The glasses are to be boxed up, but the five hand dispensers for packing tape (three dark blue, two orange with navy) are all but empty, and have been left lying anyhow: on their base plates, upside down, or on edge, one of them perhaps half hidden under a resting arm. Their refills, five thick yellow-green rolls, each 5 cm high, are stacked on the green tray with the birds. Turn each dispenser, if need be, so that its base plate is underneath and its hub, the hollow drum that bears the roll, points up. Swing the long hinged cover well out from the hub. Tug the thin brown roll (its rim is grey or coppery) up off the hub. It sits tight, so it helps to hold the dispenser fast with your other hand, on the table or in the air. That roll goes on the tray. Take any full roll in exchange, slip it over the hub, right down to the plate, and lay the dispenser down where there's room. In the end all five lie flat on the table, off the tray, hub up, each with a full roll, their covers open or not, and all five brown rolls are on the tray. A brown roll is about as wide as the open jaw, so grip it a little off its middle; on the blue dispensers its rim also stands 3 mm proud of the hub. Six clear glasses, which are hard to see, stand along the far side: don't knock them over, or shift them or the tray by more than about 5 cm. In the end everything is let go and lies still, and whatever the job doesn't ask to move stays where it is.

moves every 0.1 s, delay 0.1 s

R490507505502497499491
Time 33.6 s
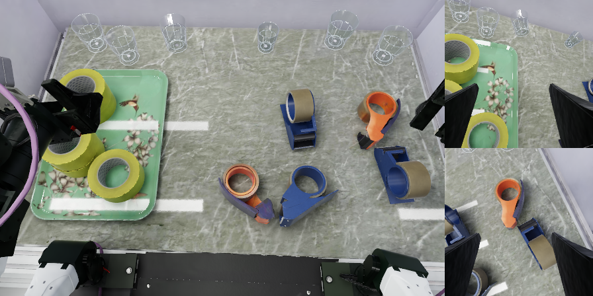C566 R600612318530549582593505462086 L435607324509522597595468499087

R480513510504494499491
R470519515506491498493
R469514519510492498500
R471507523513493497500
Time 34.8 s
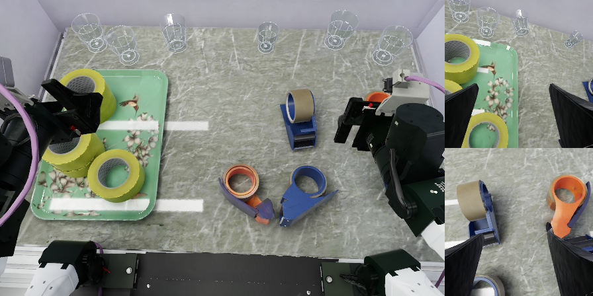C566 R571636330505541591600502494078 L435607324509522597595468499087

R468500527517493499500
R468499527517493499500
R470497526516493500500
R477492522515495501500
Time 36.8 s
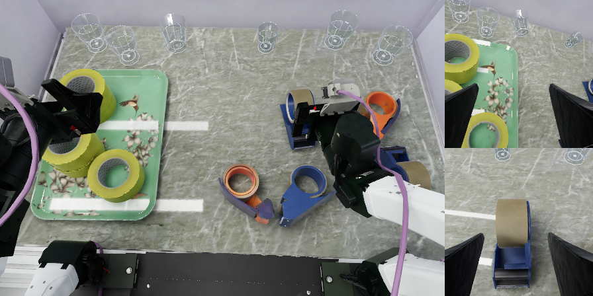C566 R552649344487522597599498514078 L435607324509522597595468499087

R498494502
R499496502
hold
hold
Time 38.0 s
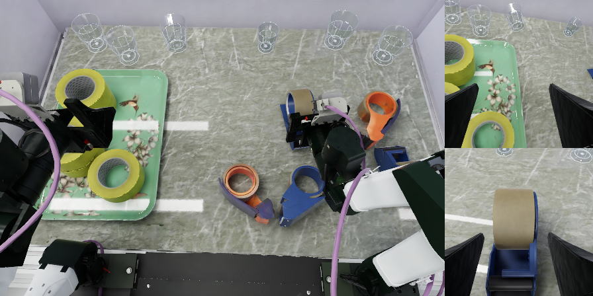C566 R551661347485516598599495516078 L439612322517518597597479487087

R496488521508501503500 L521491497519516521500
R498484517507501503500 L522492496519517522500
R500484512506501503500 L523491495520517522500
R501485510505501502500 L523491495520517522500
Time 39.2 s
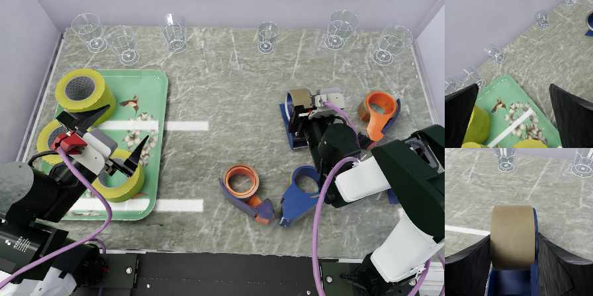C566 R549659353485508598599497516050 L457616317556499583575543450087

R498470499497492499490 L525495490520518521500
R495468498497489499490 L525499491519518521500
R490475497496486498490 L524501492518518521500
R488486495493485496490 L525502492518518521500
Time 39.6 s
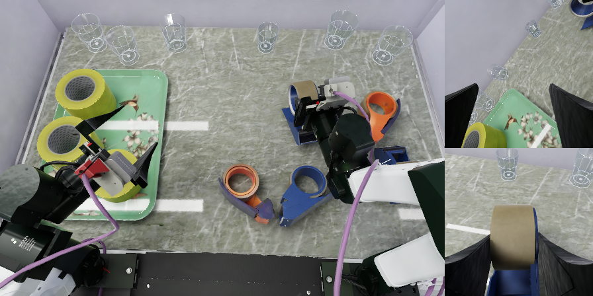C566 R550649353480509598598497521050 L463616314569498572557563448087

R481487490491481495490 L525503491518518521500
R474482486491477495490 L525503491518518521500
R467478482491474495490 L525503491518518520500
R463479479491472495490 L524503491518518520500
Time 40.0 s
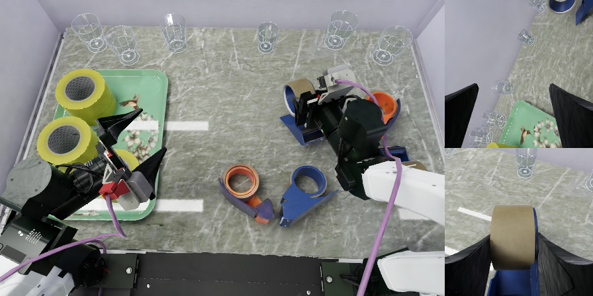C566 R546645351465517592593496536050 L470618312580503560535579450087

R462483477489471495490 L524501491518518520500
R462487475488471494490 L524498491519519520500
R462487473488471494490 L524496492519519520500
R461483471489471495490 L524493493519519520500
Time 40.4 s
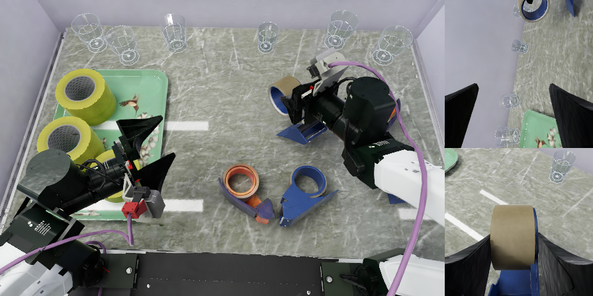C566 R537638348445526580582497557050 L476623310587512548512590457087

R462481470490470495490 L523492497518517517500
R461479468490469496490 L522493501516516515500
R460479467489469496490 L515493501512511510500
R460483466488469495490 L510491500509508505500
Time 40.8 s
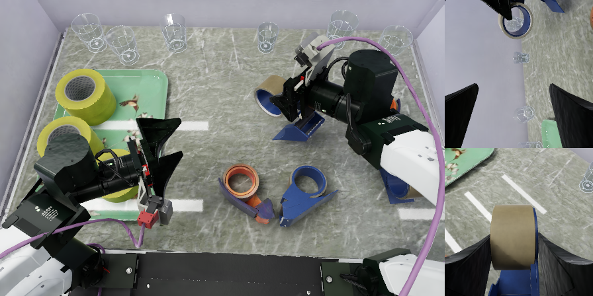C566 R528631344430534562566499575050 L481625310590521538491595469087

R460489465487469494490 L506487497507506502500
R462494464485469494490 L505484496505505500500
R463497462485469494490 L505485496504504499500
R464496462485469494490 L505485497504504499500
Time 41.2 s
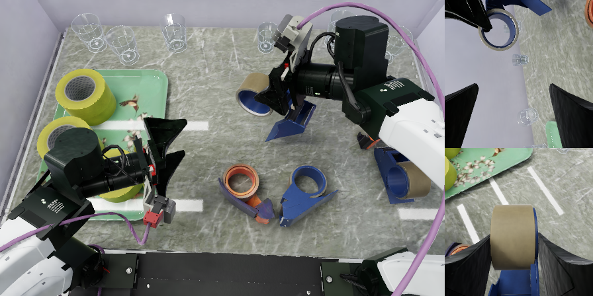C566 R517623339418541540545503589050 L483626311590524536486595472087

R463497460485469494490 L504486497503503498500
R465499459485470495490 L503491497502502499500
R474503463487476496490 L501496498
R479506464487479496490
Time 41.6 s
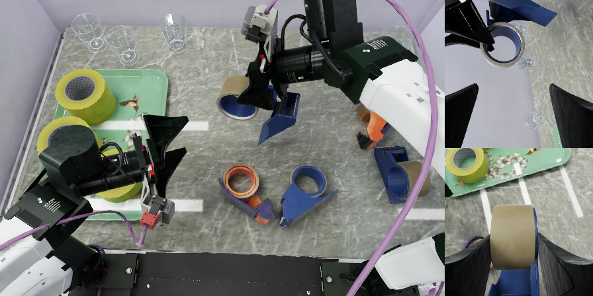C566 R507619335413547516522509597050 L484623310592522534486596475087

R483506467488482497490
R482503470489483498490
R483503471490484499490
R487503474491487499490
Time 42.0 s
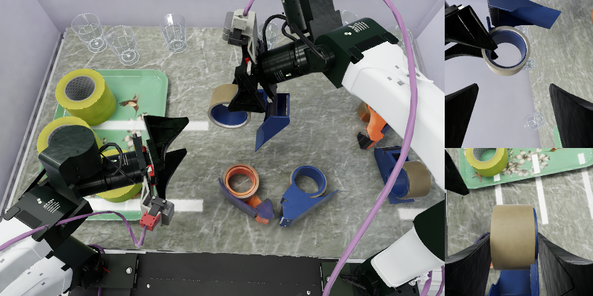C566 R502620331414551501510514598050 L484623310592522533486596475087

R489502476491488500490
R489501477492489500490
R487501477492489500490
R486501476491489500490
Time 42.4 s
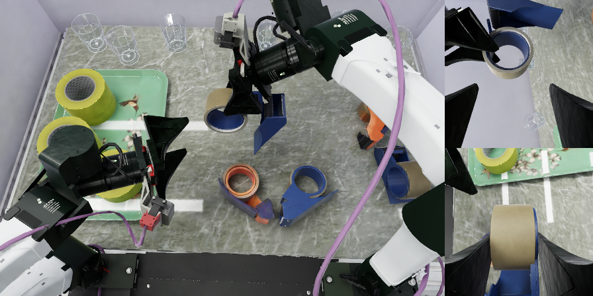C566 R500620329415552495504516599050 L484623310592522533486596475087

R487501476491489500490
R491501479492491501490
R494501481492493501490
R495500481493494501490
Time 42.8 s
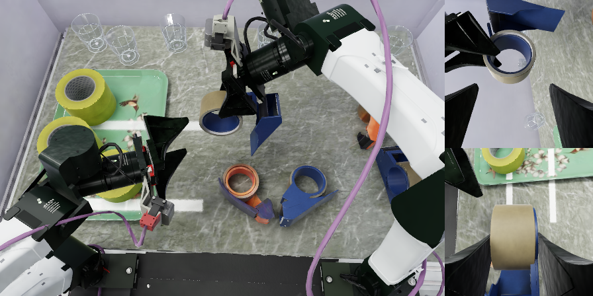C566 R497621327416553489499518598050 L484623310592522533486596475087

R495500482493494501490
R495499483493494502490
R495499485494495502490
R496500489495497501490
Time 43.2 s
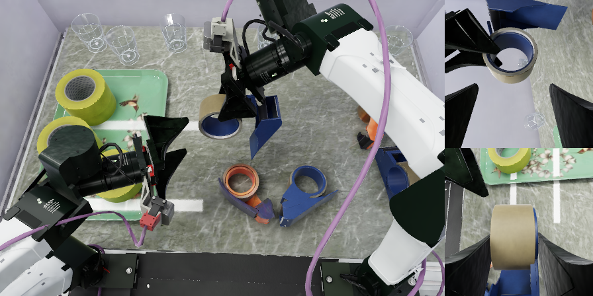C566 R497621325416552485496521598050 L484623310592522533486596475087

R498500494497498501490
hold
hold
R501500502
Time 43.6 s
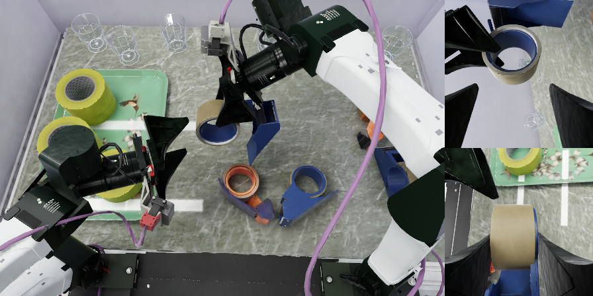C566 R496621322416551481493525597050 L484623310592522533486596475087

R501499502
R501499502
R501499502
R501500502
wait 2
L506495506501499494500
L512490511502498488500
L516492514503498485500
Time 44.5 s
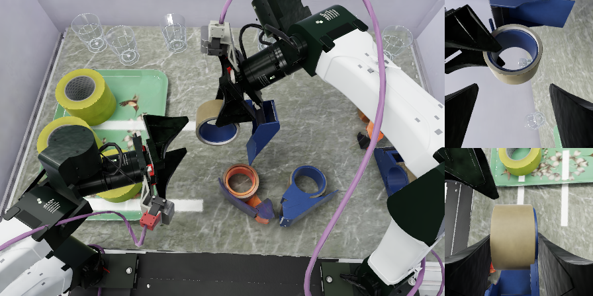C566 R496621322416551481493525597050 L484621310592520534488596476087

L518500513502498486500
L516508512501499490500
L514506511502499493500
L509502508502499495500
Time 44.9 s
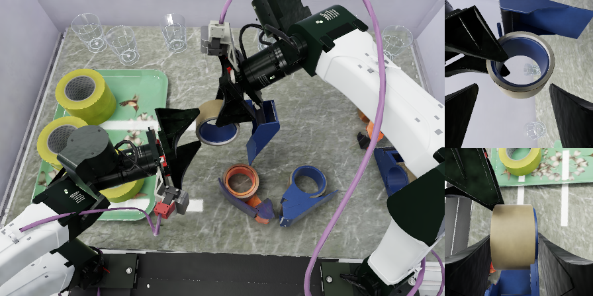C566 R496621322416551481493525597050 L490622315593511535497597475087

L507502506502499496500
L507502505502500497500
L508502505502500498500
L507501504
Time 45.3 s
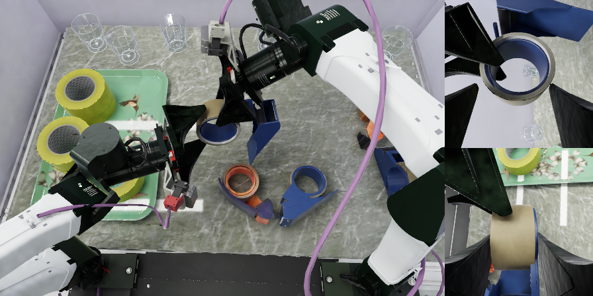C566 R496621323416551481493524597050 L493625317593510535499596474087

L506500503
L506500503501500499500
L506501504
L505501503500501500500
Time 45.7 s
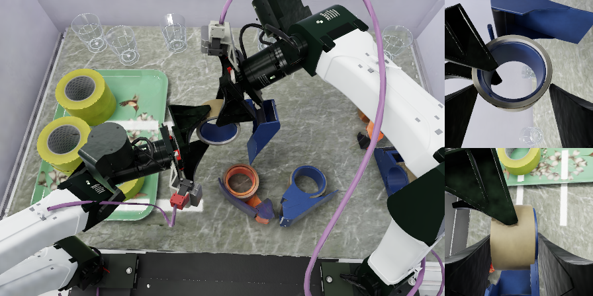C566 R496621323416551481493524597050 L495626318593511535499596474087

L504498503
L503498501
L502498500
L501498499
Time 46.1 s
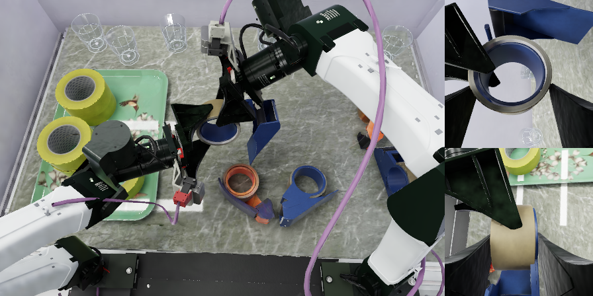C566 R496621323416551481493524597050 L496627319593511535498596473087

L501497499
L501498499
L501498499
L501498499
L501498499
L501498499
L501498499
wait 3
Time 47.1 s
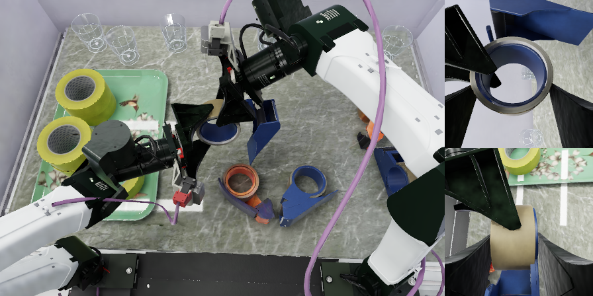C566 R496621323416551481493524597050 L496626319593511534499596474087

hold
L500500500500499500479
L500500500500499500479
L500500500500500500482
L500500500500500500482
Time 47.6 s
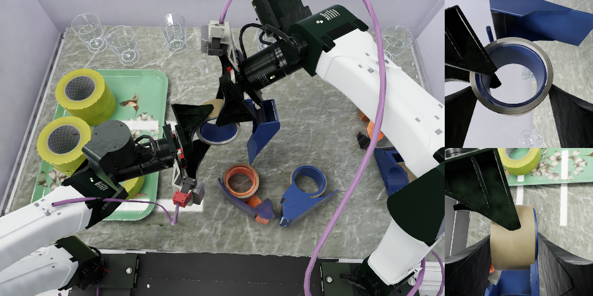C566 R496621323416551481493524597050 L496626319593511534499596474084

L500500500500500500482
R500500500500500500528
R500500500500500500528
R500500500500500499525
hold
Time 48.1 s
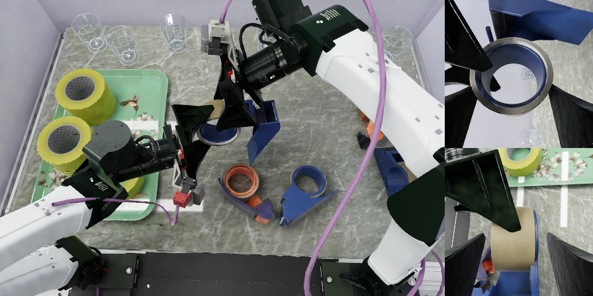C566 R495620323416550481492524597076 L496627319593511534498596473084

R501502501 L500498501
R502502501 L500498501
R502502501
R504490504 L500498501
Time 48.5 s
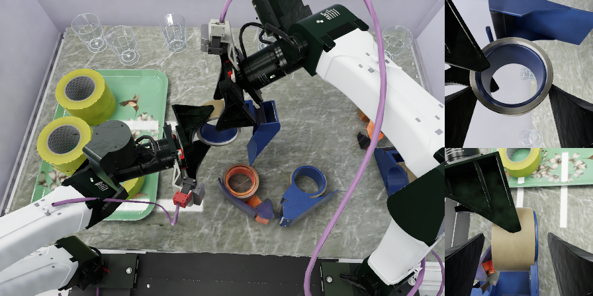C566 R495620323415550481492524597077 L496627319593511534498596473084

R506477507 L500498501
R508466510 L500498501
R511464509 L500498501
R513479505496501496500 L499498501
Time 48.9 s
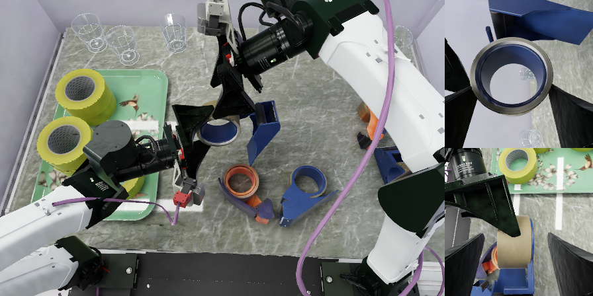C566 R494610325414549483491520598077 L496627319593511534498596473084

R524498508494505495482 L508504506495496496490
R533514510493508495482 L517511510489493493490
R540520518495516496486 L525517515483490491490
R544517522498521497500 L527516519480488489490
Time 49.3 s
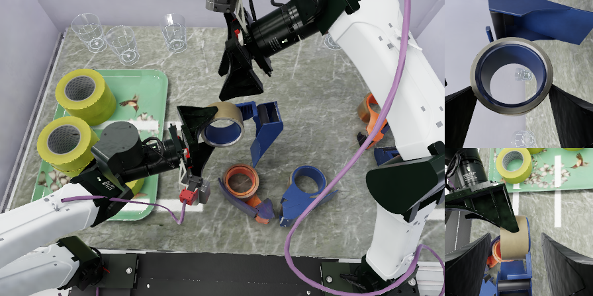C566 R499607329415550485497523597060 L499631319593513535499594466084

R543507524504525499500 L525509523481485486490
R539497528510527501500 L525504525482483484490
R538500532510529501500 L525505524481483484490
R538506536508530500500 L525506523480483484490
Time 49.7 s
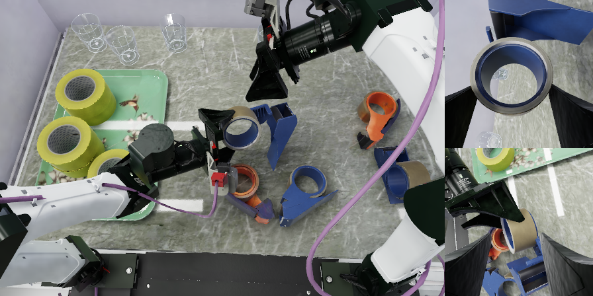C566 R513612333415553502518527595059 L509640323590517541509584446084

R539510540507531498500 L525506524480483484490
R539512541506531497500 L525507523480483484490
R541513538503529492500 L525510522479484484490
R543511536501527487500 L525512521479484485490
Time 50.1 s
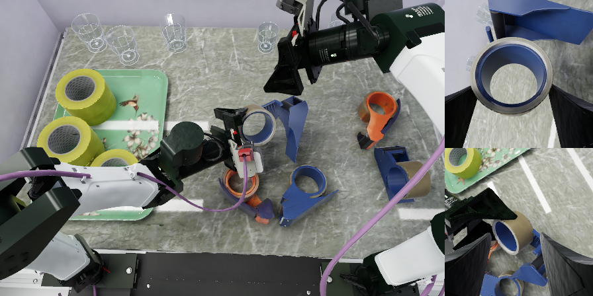C566 R523616341420554525543524587059 L518646329585518549525569432084

R544513534499525484500 L525512521479484485490
R545516533497525481500 L526513520479484485490
R545526531494525480500 L526515519478485486490
R545537528491525479500 L525520518476485487490
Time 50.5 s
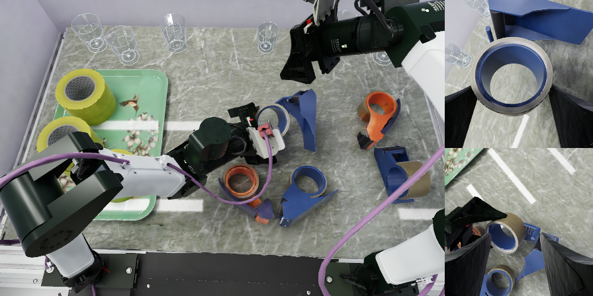C566 R534617349434563541563517576059 L527651334580520556541550424084

R544543523490525478500 L524523517475485488490
R543544521491525478500 L523525517475485488490
R540543520492525478500 L522529515475485488490
R538543519493525479500 L521531513475486489490
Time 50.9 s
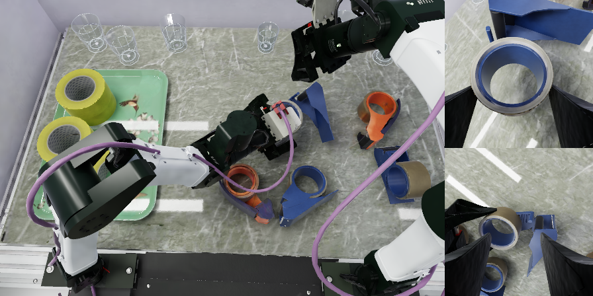C566 R543629355455577544579512560059 L537657340575524561555528421084

R535542518495519484500 L514532509476487490490
R531539517498513489500 L508530506479488491490
R525531514500508493500 L502522503484490493490
R524530513501506495500 L500516501490493495490
